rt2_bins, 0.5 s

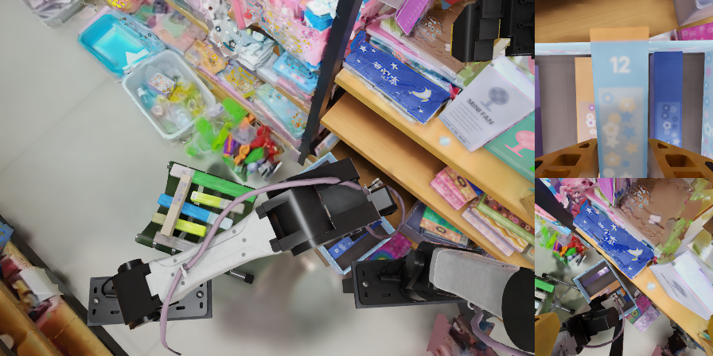R 273 -279 308, 45 -2 -89, -2 -100 1, 94. L 170 -197 -239, 20 -29 -93, -84 -54 -1, 28. Camera -2 27 704, 28 -2 -96, -6 -100 0

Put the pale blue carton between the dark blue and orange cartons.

0 128 128 128 128 128 128 0 128 128 126 128 128 128 193
